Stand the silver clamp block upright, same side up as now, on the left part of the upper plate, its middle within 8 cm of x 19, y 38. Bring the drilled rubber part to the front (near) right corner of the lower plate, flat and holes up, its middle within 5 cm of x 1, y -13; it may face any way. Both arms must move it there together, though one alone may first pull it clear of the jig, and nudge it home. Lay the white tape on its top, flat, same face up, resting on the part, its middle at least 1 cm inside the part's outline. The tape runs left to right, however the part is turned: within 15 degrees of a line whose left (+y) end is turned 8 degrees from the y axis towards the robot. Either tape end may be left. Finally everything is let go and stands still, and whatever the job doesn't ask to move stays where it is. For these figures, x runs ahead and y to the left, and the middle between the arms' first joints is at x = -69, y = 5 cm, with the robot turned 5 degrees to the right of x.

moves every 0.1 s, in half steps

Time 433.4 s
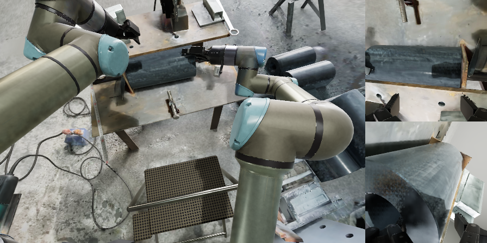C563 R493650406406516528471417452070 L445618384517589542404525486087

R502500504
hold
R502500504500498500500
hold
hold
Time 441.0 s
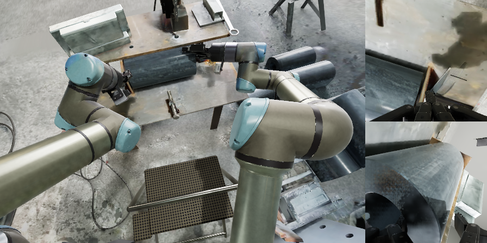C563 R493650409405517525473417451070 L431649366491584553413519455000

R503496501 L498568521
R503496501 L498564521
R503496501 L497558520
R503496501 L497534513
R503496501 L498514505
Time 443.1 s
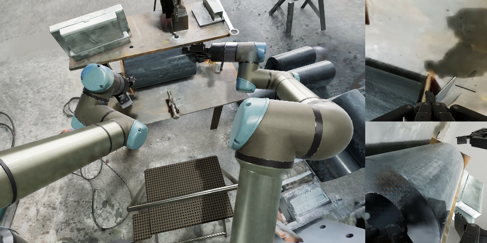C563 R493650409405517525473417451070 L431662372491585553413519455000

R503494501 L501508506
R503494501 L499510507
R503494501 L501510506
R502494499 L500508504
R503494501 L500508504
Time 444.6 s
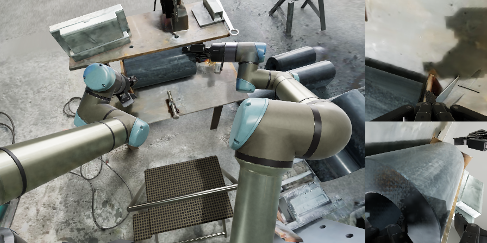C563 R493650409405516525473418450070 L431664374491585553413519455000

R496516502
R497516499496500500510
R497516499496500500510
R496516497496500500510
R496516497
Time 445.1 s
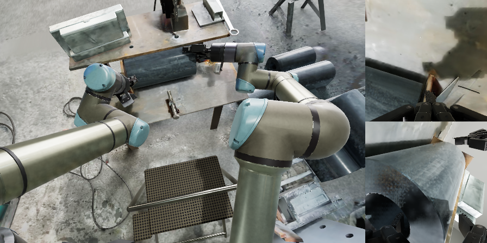C563 R493651409405516525473417451080 L431665374491585553413519455000

R496514497
R497508499
R500504500
hold
hold
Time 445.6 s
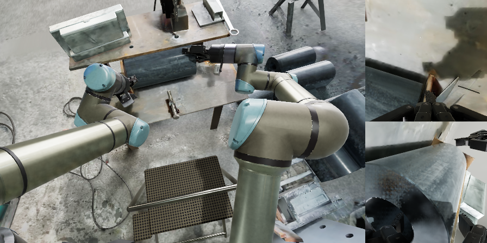C563 R492652409405517525473417452080 L431665374491585553413519455000

hold
hold
R499498498502500499496 L501502502
R501498497 L502504504
R501496497503502501500 L502504504502498499500
R501490497 L502502504
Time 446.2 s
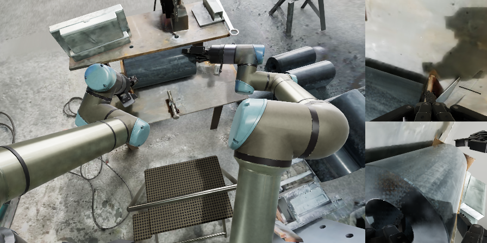C563 R492652409405517525473417451076 L431665374491584553413520454000

R501492497503502501500 L502502504
R501496497 L504504503
R501492497502500499494 L505502502
R501492497502500499494 L505500502
R501492497502500499494
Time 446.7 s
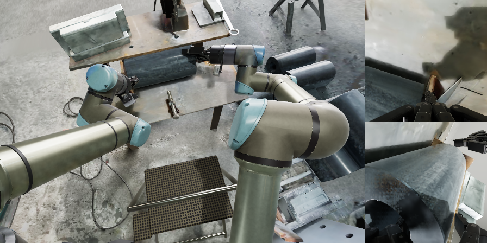C563 R492652408405516526472418450070 L432666375491584553413520454000

R502492499 L503500501
R502492499 L504500500
R502492499 L504500500
R502492499 L505500502
R502494499 L505500502
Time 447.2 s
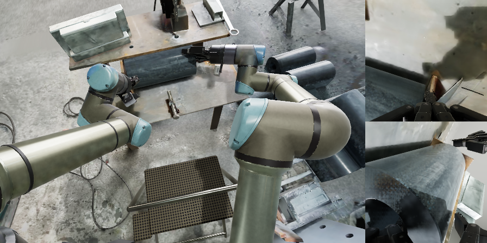C563 R492651408405516526472418450070 L432666375491584553413520454000

L505500502
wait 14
R500498500 L504500500
L504500500
L504500500
L505500502
R500498500 L505500502
L505500502
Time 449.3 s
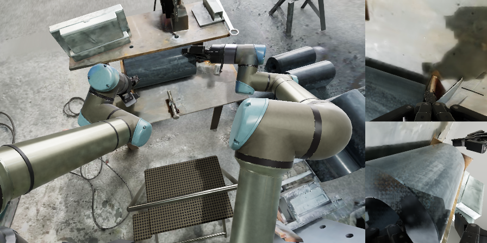C563 R492650408405516526472418450070 L432666375491584553414519454000

R500500500 L500500500
L500500500
hold
hold
hold
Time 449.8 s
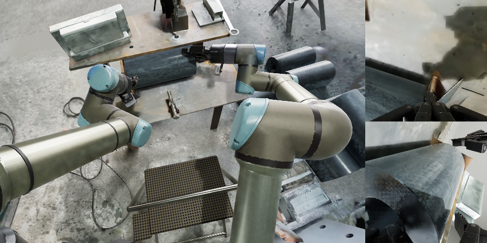C563 R492650408405516526472418450070 L432666375491584553413520454000

R500500500500500500510 L496500497
R500502500500500500510 L495500498
R500502500500500500510 L495500498
hold
hold
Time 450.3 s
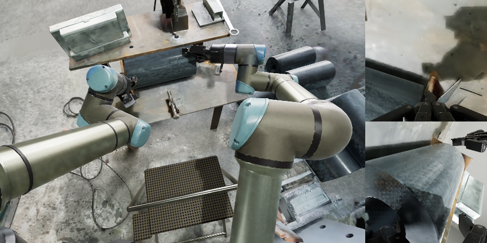C563 R492650408405516526472418450080 L432666375491584553413520454000

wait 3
R500504500 L501498502
R500506500 L502498504
R500504500500500500492 L502496504
R501502502500500500492 L502498504
R501500502500500500490 L502498504
L502498504
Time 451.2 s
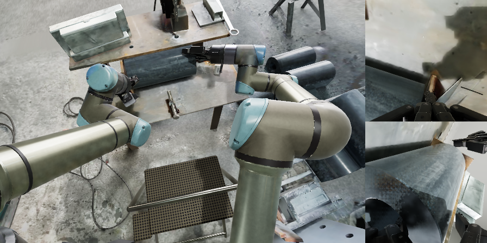C563 R493651408405516526472418450070 L432665375491584553413520454000

R500498500
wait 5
R500496500
R500494500
R500494500
R500494500
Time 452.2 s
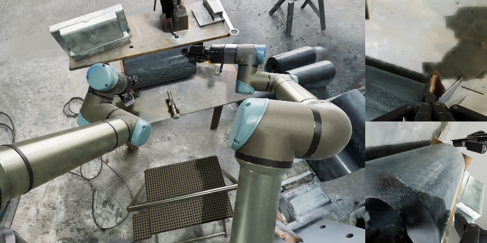C563 R493651408405516526472418450069 L432665375491584553413520454000

L502500499
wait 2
R499498498 L503500501
R499496498
hold
R498496501
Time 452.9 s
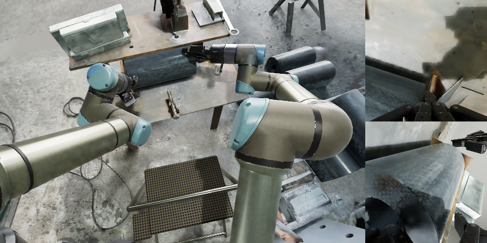C563 R493650408405517526472418450069 L432665375491584553413520454000

R498496501
R498494501
R500494500
R500494500 L503498501
R500494500 L503498501
R500496500 L505498502
R500496500 L505496502
R500496500 L505496502
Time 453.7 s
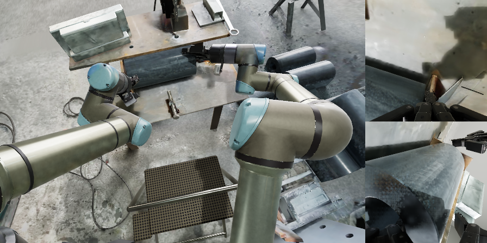C563 R493650408405517526472418450070 L432665375491584553413519454000

R500496500 L505496502
R500500500 L500500500
L500500500
R500502500
R500504500
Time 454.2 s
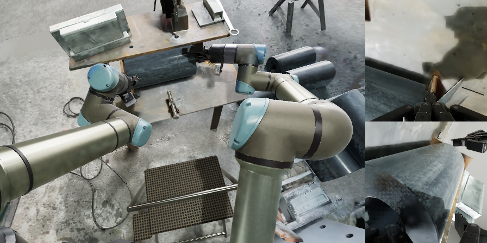C563 R493650408405517526472418450070 L433665375491584553413520454000

R500506500
R500508500
R500510500
R491510505
R491510505
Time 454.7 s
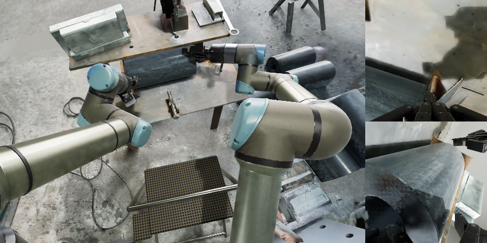C563 R492650408405516526472418450070 L433665375491584553413520454000

R493510504
R496514497497500499510 L497500499
R496516497497500499510 L496500500
R496516497497500499510 L495500498
R500514500 L496500500
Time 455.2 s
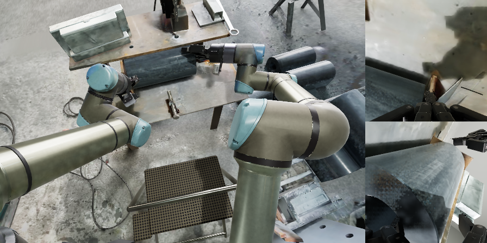C563 R492650408405516526472418449080 L432665375491584553413520454000

R500514500
R500514500
R500514500
R500514500
R500512500
R500508500
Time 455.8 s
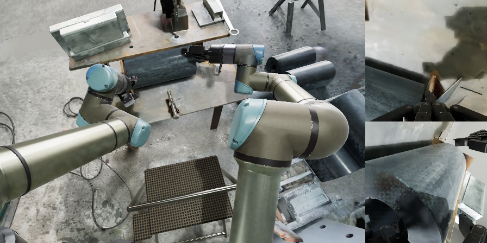C563 R492651408405517526472418450080 L432665375491584553413520454000

hold
hold
hold
R500498500500500500495
R502496499500500500495
R502496499501500502495
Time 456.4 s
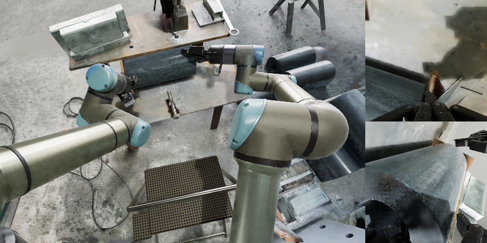C563 R492652408405517526472418451075 L432665375491584553413520454000

R502494499501500502495 L501502502
R504490500501500502495
R504494500500500500495
R504492500 L500502500
R504488498
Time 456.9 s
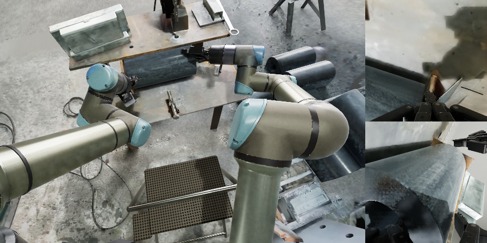C563 R492652408405516526473418451069 L432665375491584553413520454000

R504490498
R503492501
R503492501
R503492501
R503496501
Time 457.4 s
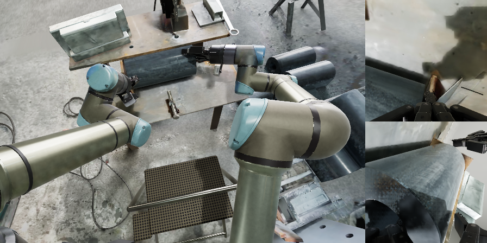C563 R492651408405516526473418450069 L432665375491584553413520454000

R501496502
hold
hold
hold
hold
R500498500
hold
hold
R500496500
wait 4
R500496500
R500496500
R500496500
R500496500
R500496500
R501496497
R501496497
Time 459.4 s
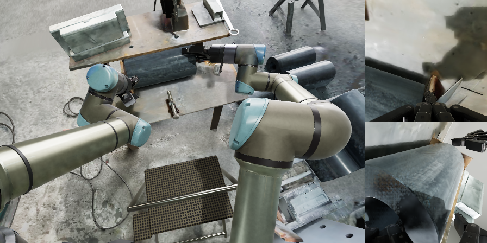C563 R492650408405516526472418451070 L432666375491584553413520454000

R501496497
R500496500
R502496499500502500500
R502496499
R502496499
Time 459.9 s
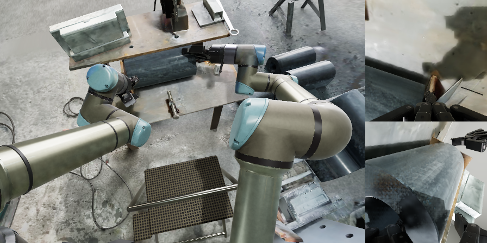C563 R492650407405516527472417451070 L432666375491584553413520454000

R502496499
R501496497
R501496497
hold
R502498499
